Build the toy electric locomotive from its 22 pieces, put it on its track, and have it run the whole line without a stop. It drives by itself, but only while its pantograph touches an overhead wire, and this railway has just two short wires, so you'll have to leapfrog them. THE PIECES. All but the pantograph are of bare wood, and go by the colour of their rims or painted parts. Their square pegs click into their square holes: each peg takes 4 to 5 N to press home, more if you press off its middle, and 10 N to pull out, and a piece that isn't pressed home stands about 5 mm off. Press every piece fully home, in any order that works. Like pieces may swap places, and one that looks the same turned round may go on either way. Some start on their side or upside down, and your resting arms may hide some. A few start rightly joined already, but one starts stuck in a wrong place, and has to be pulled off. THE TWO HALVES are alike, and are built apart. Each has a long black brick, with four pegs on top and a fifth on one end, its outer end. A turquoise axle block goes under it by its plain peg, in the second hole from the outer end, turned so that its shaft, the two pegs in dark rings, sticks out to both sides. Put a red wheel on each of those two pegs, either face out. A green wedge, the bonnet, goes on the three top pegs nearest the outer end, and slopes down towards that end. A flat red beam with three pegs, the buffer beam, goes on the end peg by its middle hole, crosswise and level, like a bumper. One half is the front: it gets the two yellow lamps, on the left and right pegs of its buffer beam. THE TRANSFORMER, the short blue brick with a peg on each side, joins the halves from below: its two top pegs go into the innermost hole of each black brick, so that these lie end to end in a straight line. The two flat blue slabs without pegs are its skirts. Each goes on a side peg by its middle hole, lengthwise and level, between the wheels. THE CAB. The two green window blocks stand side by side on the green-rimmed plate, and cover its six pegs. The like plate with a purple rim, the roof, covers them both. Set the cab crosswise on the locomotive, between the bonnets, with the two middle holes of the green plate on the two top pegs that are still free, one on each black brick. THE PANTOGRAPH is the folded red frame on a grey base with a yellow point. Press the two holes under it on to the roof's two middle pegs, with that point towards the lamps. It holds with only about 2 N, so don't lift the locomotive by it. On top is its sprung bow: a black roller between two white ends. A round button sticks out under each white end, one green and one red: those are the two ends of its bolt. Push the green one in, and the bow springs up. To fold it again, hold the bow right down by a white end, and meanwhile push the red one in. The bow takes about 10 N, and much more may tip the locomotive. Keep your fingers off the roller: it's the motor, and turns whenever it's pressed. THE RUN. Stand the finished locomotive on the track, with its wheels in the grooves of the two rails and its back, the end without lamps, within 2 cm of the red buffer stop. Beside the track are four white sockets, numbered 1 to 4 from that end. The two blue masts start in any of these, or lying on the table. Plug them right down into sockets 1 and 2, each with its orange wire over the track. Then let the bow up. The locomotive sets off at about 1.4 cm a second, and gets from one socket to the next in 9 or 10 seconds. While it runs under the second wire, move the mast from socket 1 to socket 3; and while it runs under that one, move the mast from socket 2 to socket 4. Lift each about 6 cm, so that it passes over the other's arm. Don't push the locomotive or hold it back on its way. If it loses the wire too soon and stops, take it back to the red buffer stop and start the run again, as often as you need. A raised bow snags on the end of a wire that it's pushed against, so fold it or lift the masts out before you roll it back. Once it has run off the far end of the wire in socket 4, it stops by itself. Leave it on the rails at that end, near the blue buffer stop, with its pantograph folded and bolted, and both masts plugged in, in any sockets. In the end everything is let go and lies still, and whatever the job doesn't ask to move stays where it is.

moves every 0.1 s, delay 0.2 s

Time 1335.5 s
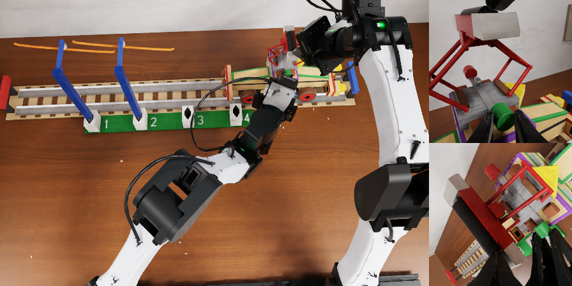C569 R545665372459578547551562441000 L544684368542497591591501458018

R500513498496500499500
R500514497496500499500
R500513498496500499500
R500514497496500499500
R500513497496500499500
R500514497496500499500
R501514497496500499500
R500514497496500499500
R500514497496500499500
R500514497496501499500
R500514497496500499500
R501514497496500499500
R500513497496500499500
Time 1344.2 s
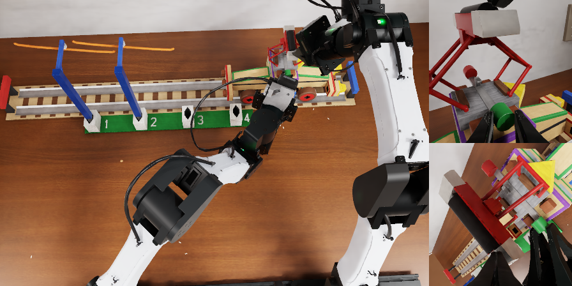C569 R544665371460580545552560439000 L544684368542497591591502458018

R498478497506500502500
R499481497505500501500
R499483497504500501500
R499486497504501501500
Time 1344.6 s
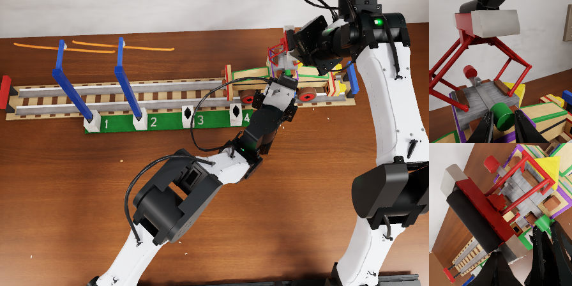C569 R543665371459580545552560440000 L544684368542497591591502458018

R500488497503501500500
R500488497
R500488497
R500488497
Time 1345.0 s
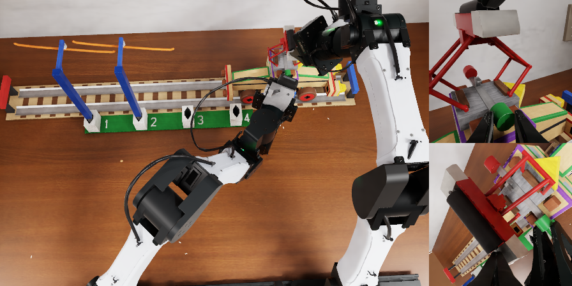C569 R543665371459579545552561440000 L544684368542497591591502458018

R500488497
R500488497
R500488497
R500488497
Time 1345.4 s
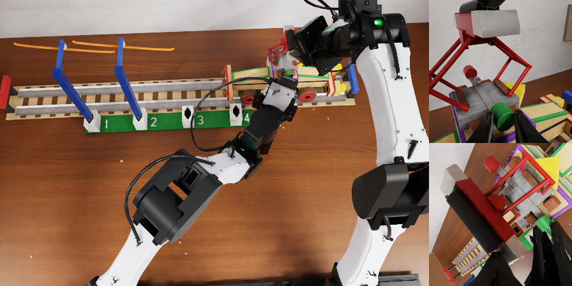C569 R543665371459580545552561440000 L544684368542497591591502458018

R500489497
R500489498
R499489499503499501500
R499489499503499502500
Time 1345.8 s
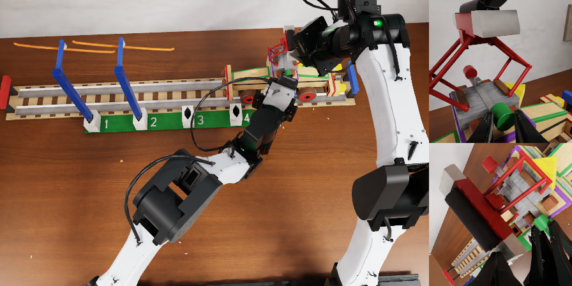C569 R544665370461580545552560439000 L544684368542497591591502458018

R499489499503499502500
R499489499503499502500
R499489500503499502500
R499489500503499501500
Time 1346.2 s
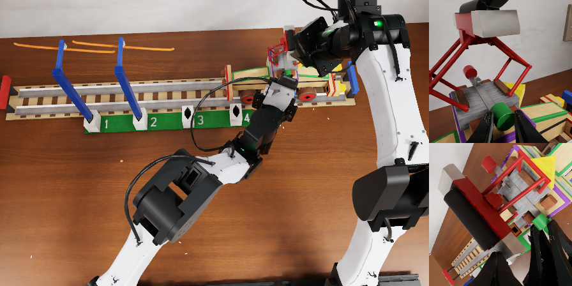C569 R544665370461580545552560439000 L544684368542497591591502458018

R499489500503499501500
R499489500503499501500
R499489500503499502500
R499489500503499502500
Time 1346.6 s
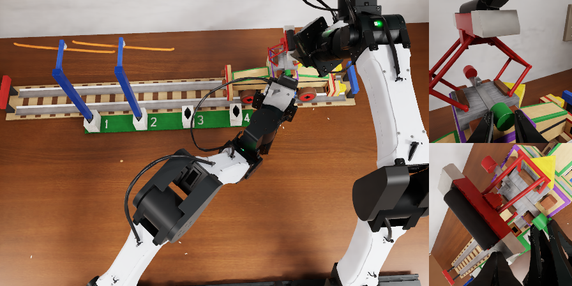C569 R544665370461580545552560439000 L544684368542497591591502458018

R499489500503499502500
R499489500503499501500
R499489500
R499489500
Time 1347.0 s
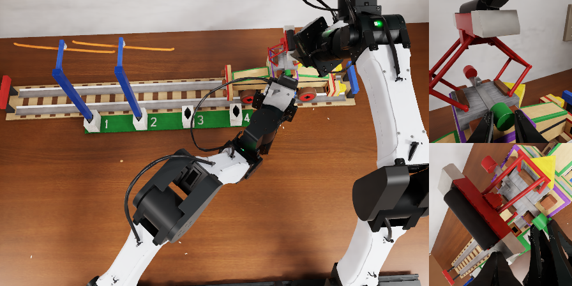C569 R544665370461580545552560439000 L544684368542497591591502458018

R499489500
R499489500
R500489500
R499491501
R499492501
R499492501
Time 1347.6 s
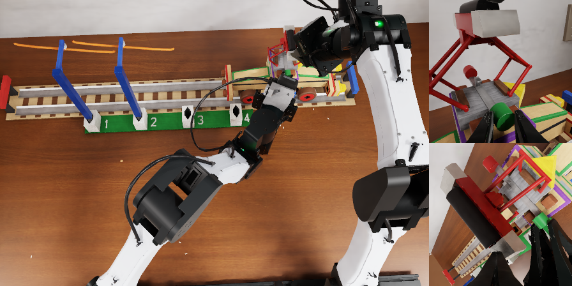C569 R544664370461580546552560439000 L544684368542496591591502458018

R499492501
R500492501
R499492501
R499492501
R499492501
R499492501
R499492501
R500492501
R499498501501500500500
R499503500
R499504500
R500507499499500499500
R500511499497500499500
R501514500496500499500
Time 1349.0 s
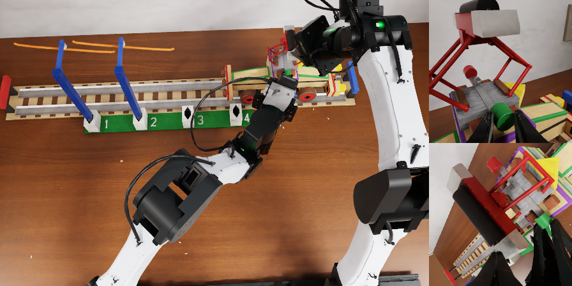C569 R544663370461579547552561441000 L544684368542496591591502458018

R501516499496500498500
R501519500495501498500
R502521500495501498500
R502522500494501498500
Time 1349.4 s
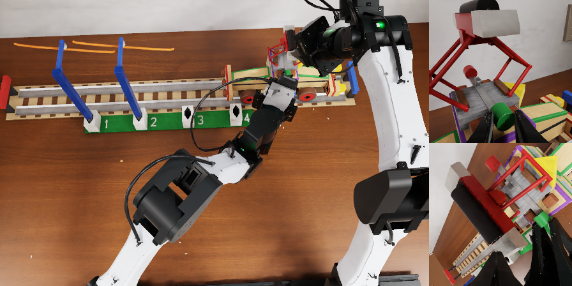C569 R544663369461579547552561440000 L544684368542496591591502458018

R501522500494500498500
R501520500495500498500
R501519502496500499500
R501519502496500499500
R501519502496500499500
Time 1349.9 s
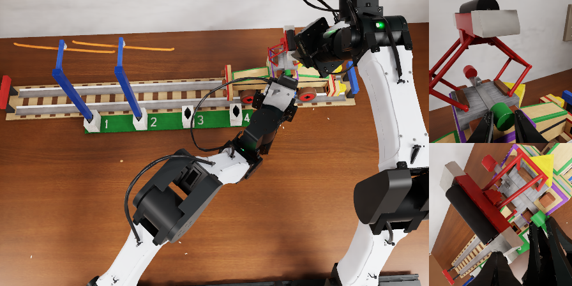C569 R544664369461580546552560439000 L544684368542496591591502458018

R501519502496500498500
R501519502496500498500
R501518502496500499500
R500518502496500499500
R500518502496500499500
R500517502496500499500
R500517502496500499500
R500517502496500499500
R500517502496500499500
R500517502496500499500
R500517502496500499500
R500515502497500499500
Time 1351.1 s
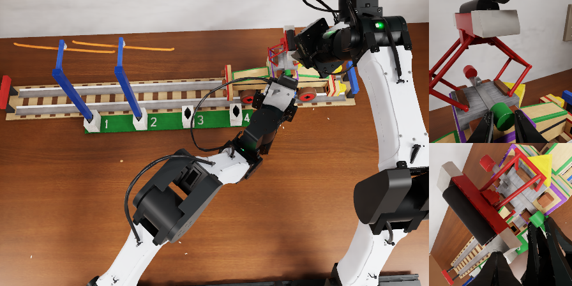C569 R544664369461580545552560439000 L544684368542496591591502458018

R500514501497500499500
R500514501497500499500
R501514501496500499500
R500514500496500499500
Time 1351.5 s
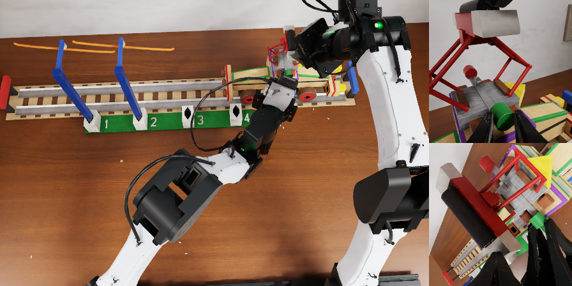C569 R544665369461580545552560439000 L544684368542496591591502458018

R500514501496500499500
R500514501496500499500
R500514501497500499500
R500514501496500499500
R500514500496500499500
R500514500496500499500
R500514500496500499500
R501514500496500499500
R500514500496500499500
R500514500497500499500
R500514500497500499500
R500514500496500499500
R501514499496500499500
R501514500496500499500
R501514500496500499500
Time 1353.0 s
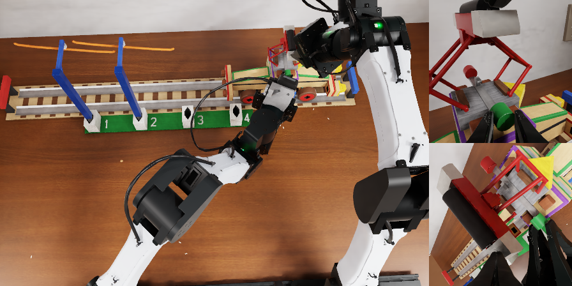C569 R544665370461580546552560439000 L544684368542496591591502458018

R501514500496500499500
R501514500496500499500
R501514500496500499500
R502520500495501498500
R503527501495501497500
R504535500493501496500
R505542498491501495500
R505546496489501494500
R506551496487501493500
R506552495489502494500
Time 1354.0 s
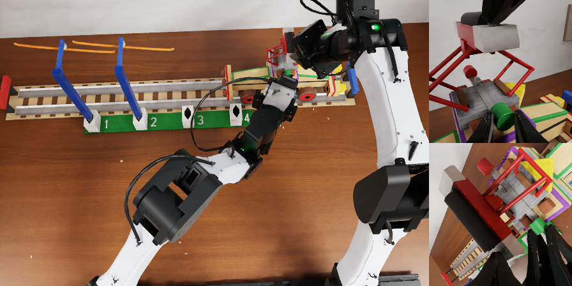C569 R544667370461580546552560439000 L544684368542496591591502458018

R507552494492502495500
R507550492490502494500
R507545491488502492500
R508542492487502491500
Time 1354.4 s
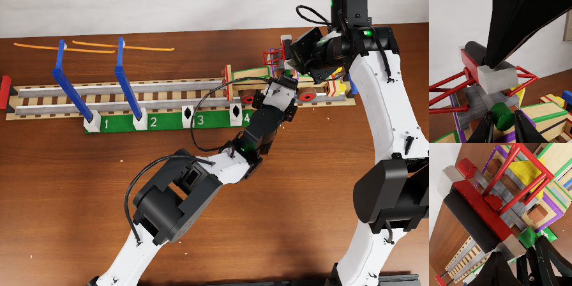C569 R544674371461581544553558438000 L544684368542496591591502458018

R508544492486502490500
R508542491488502493500
R509543490490502494500
R509545489491502496500
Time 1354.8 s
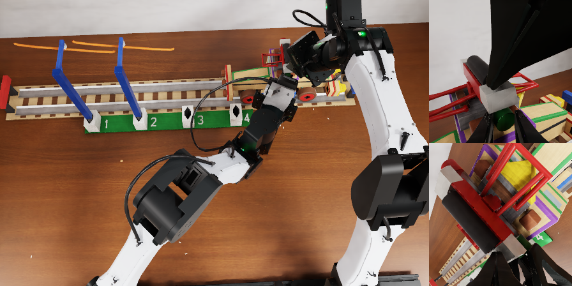C569 R544677371463583542554555437000 L544684368542496591591502458018

R510547488491503497500
R510548487488502495500
R509549487484502494500
R509549488482502492500 L503500498
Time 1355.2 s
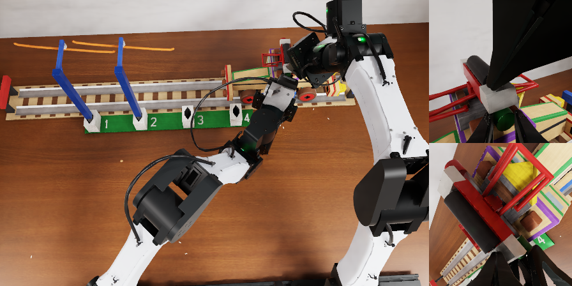C569 R544677371463581545554558439000 L544684368542497591591502458018

R510549489481502491500 L505500496
R510548488484502492500 L505500495500498500500
R510548488488502494500 L504500494500497500500
R510549488490503495500 L503500493500495499500
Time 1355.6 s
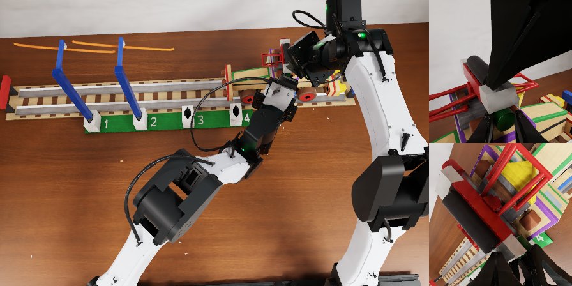C569 R544677371464583542554556437000 L544684368542497591591502458018

R510547488491503497500 L503500492500493499500
R510548488487503495500 L503500492500494499500
R510547488484502494500 L503500493500495500500
R509547489482502493500 L503500495
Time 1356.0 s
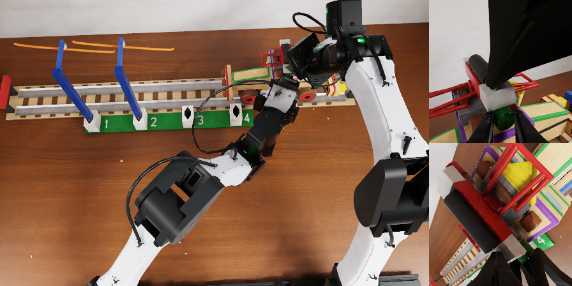C569 R544678370463581545554558439000 L544684367538497593593501462017

R510547489482502492500 L503499496
R510547489485502493500 L503499496
R510547489488503494500 L503499497
R509540490490502495500 L503500497
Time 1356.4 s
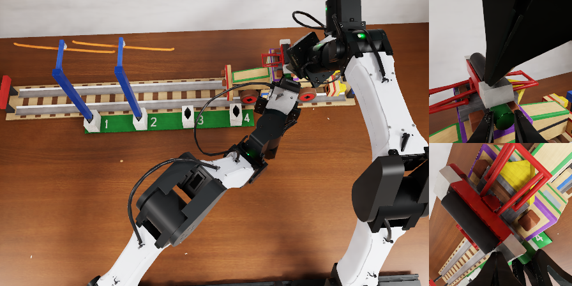C569 R544678370464583542554556437000 L545684367535497593594501465017

R508533492490502495500 L503499497
R507530492490502495500 L503499497
R507529493491502496500 L503499498
R507526494492502496500 L503500498
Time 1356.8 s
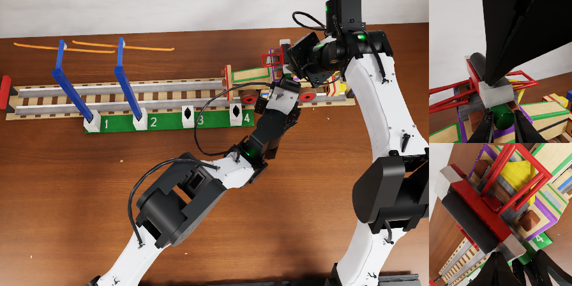C569 R544678370463583543554556438000 L545684367535497594594501465017

R506523494493502497500 L503499498
R505520495494501497500 L503499498
R504518496495501498500 L503499498500500500500
R503515497496501498500 L503499498
R503512497497501499500 L503498498
R503513496497501498500 L503498497
R503513496496501498500 L503498497
R503513496496501498500 L503498497
R503513496496501498500 L503499498
R503513496496501498500 L503498498
R503513496496501498500 L503499498
R503513496496501498500 L503498498
R503513496496501498500 L503498498
R503513496496501498500 L503498498
R503513496496501498500 L503498498
R503513496496501498500 L503498498
R503513496496501498500 L503498498
R503513496496501498500 L503498498
R503513496496501498500 L502498498
R503513496496501498500 L502498499
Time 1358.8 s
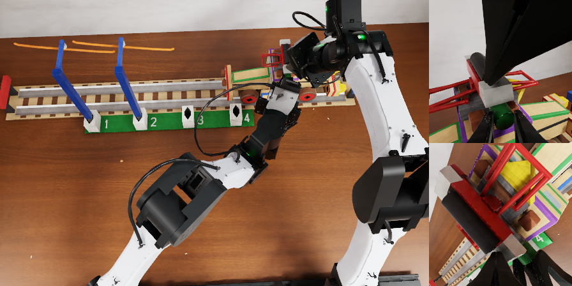C569 R544678370463583543554556438000 L545684366535497594594501465017

R503513496496501498500 L502498499
R503513496496501498500 L502498499
R502504497499500500490 L502498499501501499490
R500495499502500502500 L502498499
R500487498504500504500 L502500499
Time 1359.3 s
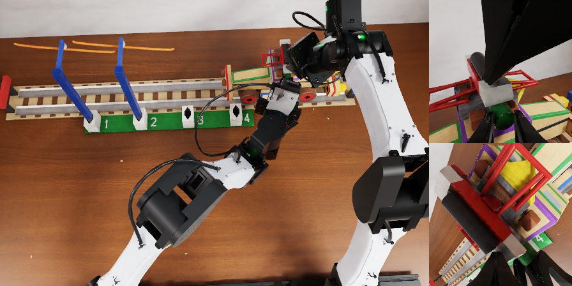C569 R544678370463583543554556438000 L545684366534497594594501466017

R501480497506500505500 L502500499
R501470497508500507500 L502500499500501500514
R499461497510500510500 L503500499500501500512
R499452497512500511500 L502498500501501499508
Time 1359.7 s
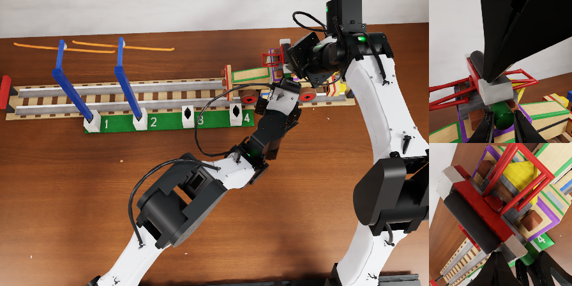C569 R544677371463581545554558439000 L545684366534497594594501466018

R499444496513500511500 L500484501503501497500
R499440496514500511500 L497476498504500495500
R500440496515500510500 L496472495505500495500
R500446495513500509500 L493470488505500495500
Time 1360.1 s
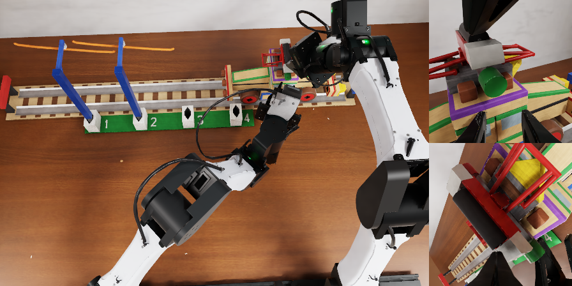C569 R543675371458577547551563441000 L546691365535503594594504465028

R500453494511500508500 L492463483506500493500
R501459494509500507500 L491457478507500492500
R501461494508500506500 L491445478509500490500
R501462494508500505500 L494439486510500489500
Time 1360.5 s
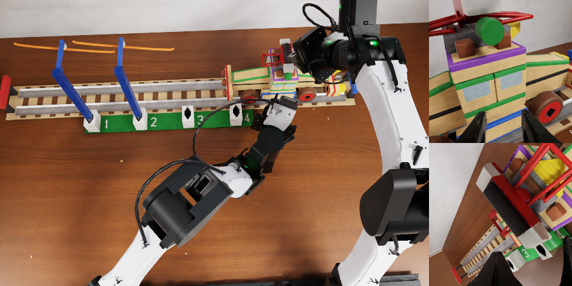C569 R543669371455573552548569445000 L543699360535508593593507464028

R501462495509500505500 L494441489510499490500
R502462495509500504500 L493445489509499490500
R502462495509501504500 L492448488508499491500
R502461495509501504500 L494447490509500490500
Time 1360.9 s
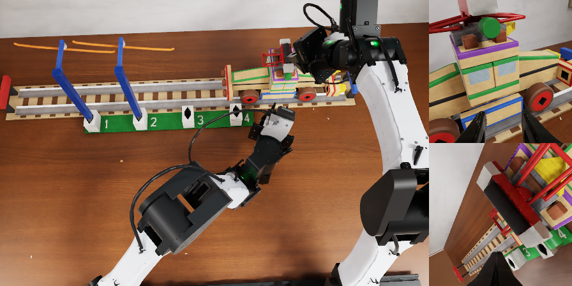C569 R543669371454572552547569445000 L541698354535507593593506464028

R502461495509501504500 L495445493509500490500
R502461495509500504500 L496447494509500490500
R502461495509500504500 L496448494509499490500
R502461495509500504500 L497448494509499490500
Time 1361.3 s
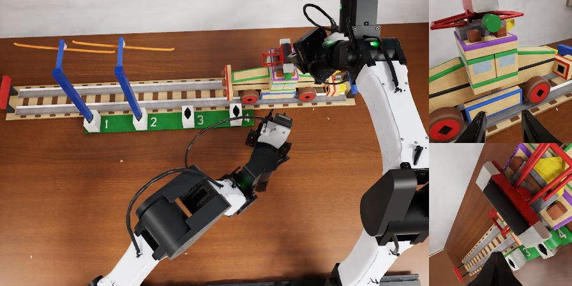C569 R543669371454572552547569445000 L540698350535507593593506464028

R502461495509501504500 L497449495508500491500
R502461495509501504500 L497448496508500491500
R501465495508500504500 L497447499509500490500
R501472496506500503500 L498448501509500490500
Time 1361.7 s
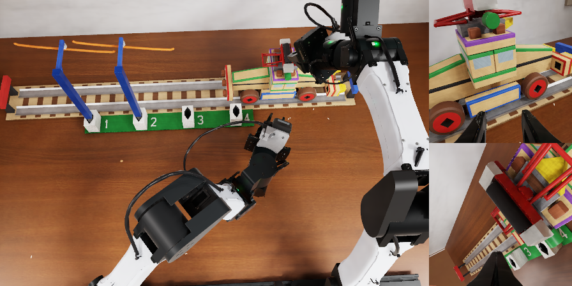C569 R543668371454571553546570446000 L539698347535507593593507464028

R501475497505500503500 L499450501508500490500
R501475497505500503500 L499450501508500491500
R501475497505500503500 L499449502508500491500
R501475497505500503500 L499449502508500491500
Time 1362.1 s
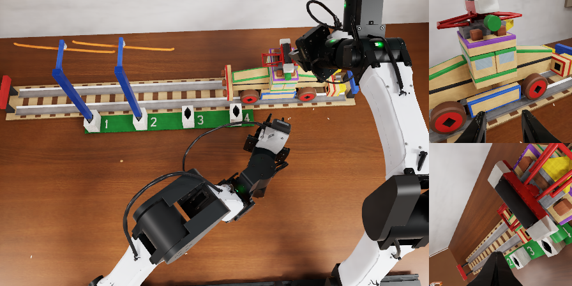C569 R543666371453570554546571447000 L539697347535507593593506464028

R501475497505500503500 L500450502508500491500
R502475497505501503500 L500451502508500491500
R501476497506501502500 L500451502508500491500
R500476497506500502500 L500451502508500491500
R500478497505500501500 L500451502508500491500
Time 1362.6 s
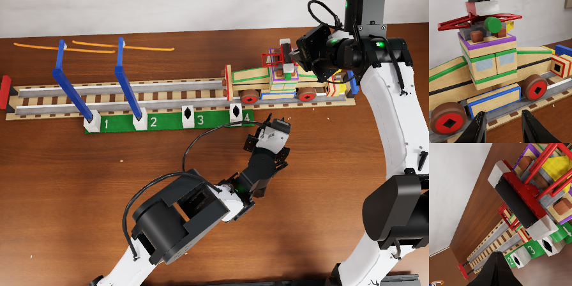C569 R543666371452570554545572447000 L538697347535507593593506464028

R500481498505500501500 L500451502508500491500
R500481498505500501500 L499456502508500492500
R500481498505500501500 L500467501506500494500
R500482498504500501500 L500483501503500497500
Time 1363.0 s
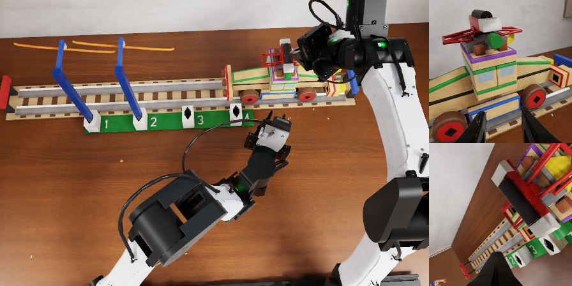C569 R543664370452569554545572447000 L539691347536502593593504464028

R500482498504500501500 L500491502
R500481498505500501500 L500491502
R500481498505500501500 L500491501
R501482498504500501500 L500491501
R500482498504500501500 L500491501
R500481498505500501500 L500491502
R501481498505500501500 L500491502
R500481498505500501500 L500491501
R500481498505500501500 L500491501
R500482498504500501500 L500491501
R502483499505499501500 L501488502501500498472
R503484500505499500500 L501485503501500498472
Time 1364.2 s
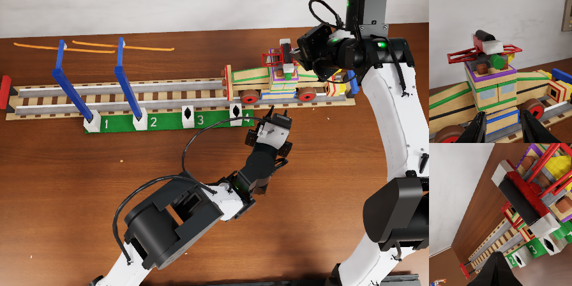C569 R543664370452569554545572447000 L539687347536499593593502465028

R505486502506497499500 L503478504502500498492
R507489503506495498500 L504472505502500497500
R510493506507493496500 L506462506502500497500
R511497508508491495500 L507454507503500496500
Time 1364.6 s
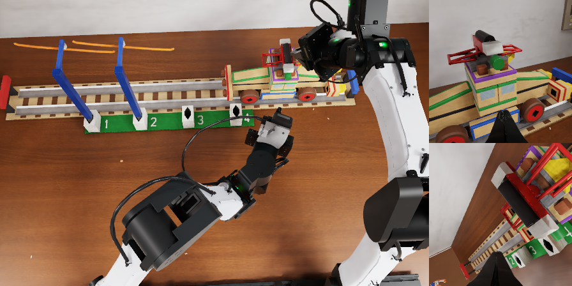C569 R544664371452569555545572448000 L539686347536500593593503464000

R513502512508489493500 L506444507504500495500
R514507514508487492500 L506440506504500495500
R513506513508487493500 L504446505503499496500
R515507513509486493500 L503445504503499496500
